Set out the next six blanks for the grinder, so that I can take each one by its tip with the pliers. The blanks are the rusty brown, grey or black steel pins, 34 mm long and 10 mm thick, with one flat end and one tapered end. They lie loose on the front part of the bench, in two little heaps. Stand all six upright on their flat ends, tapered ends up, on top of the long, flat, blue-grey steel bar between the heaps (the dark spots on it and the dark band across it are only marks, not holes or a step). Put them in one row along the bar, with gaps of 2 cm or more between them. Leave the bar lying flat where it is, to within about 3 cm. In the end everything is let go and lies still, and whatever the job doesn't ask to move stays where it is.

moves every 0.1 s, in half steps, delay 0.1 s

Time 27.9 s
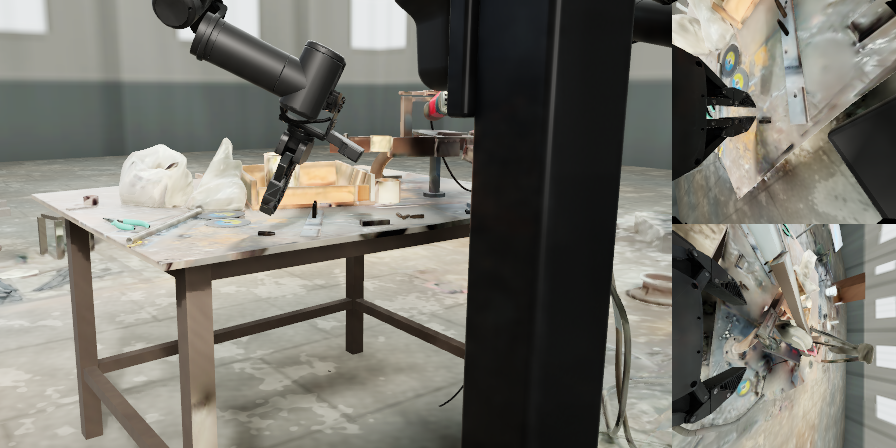C510 R599503640446555564576500564108e648463515 L465552580459591507482500402018e435455544

L493504485500494498500e494510462
L494506489500494498500e497512466
L492510489499490496500
L494508491499492496500
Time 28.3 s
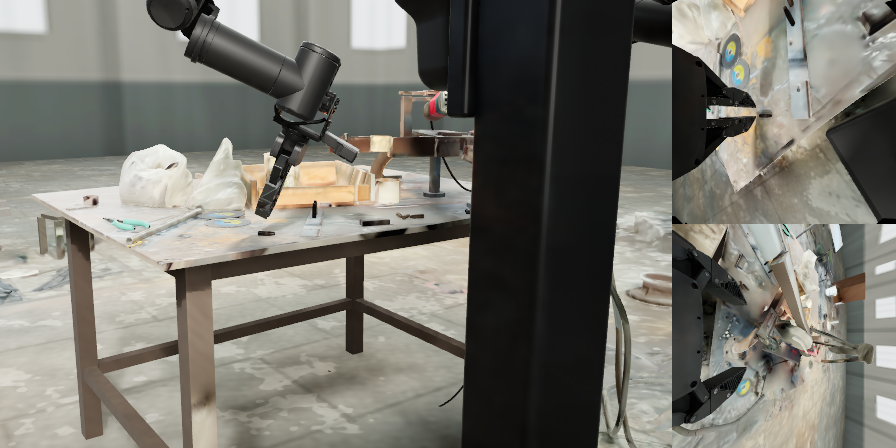C510 R599503640446555564576500564108e648463515 L463553577461592505488500401018e434456538

L494508493500494498500
L494508493500492498500
L492508493500492498500
L495506495e501510475
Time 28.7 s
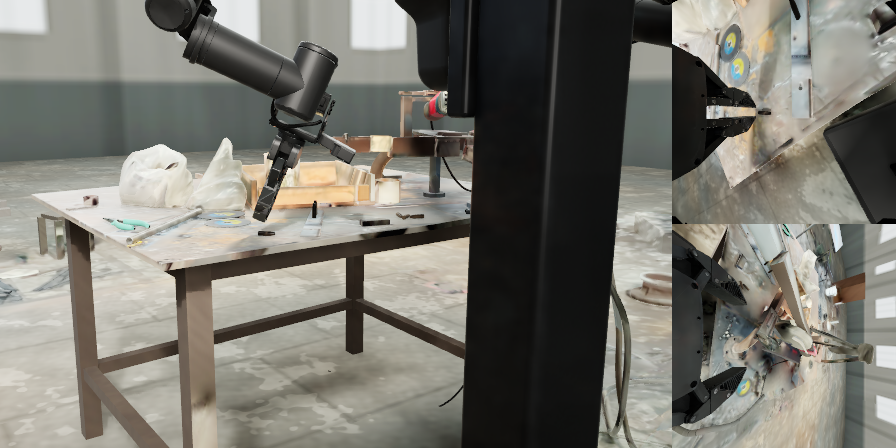C510 R599503640446555564576500564108e648463515 L462554576462593502493500400018e434456536

L497504496e500510480
L497502496
L498500500
hold
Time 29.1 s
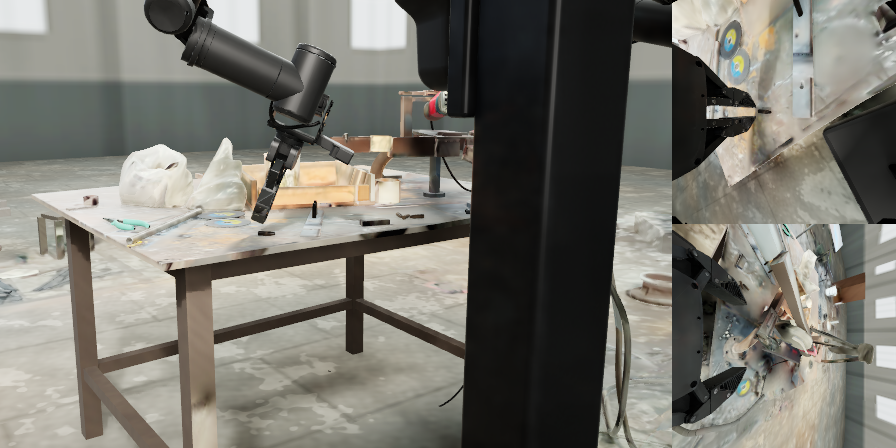C510 R599503640446555564576500564108e648463515 L462555575463593502494500400018e434458534

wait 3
L510506500500506500500
L520512500500512500500
L522518497500510500500
L514522497
L507522496
